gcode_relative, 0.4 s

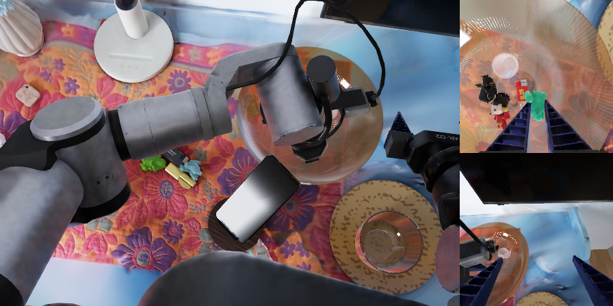R 434 -219 227, 80 12 -59, 14 -99 -2, 103. L 419 -60 56, 16 -29 -94, -87 -49 0, 21. Camera 141 16 878, 25 7 -97, 26 -97 0

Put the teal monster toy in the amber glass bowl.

T2 G91 G1 X1.9 Y-9.6 Z-14.7 A-0.1 B0.2 C0.1 S45.1
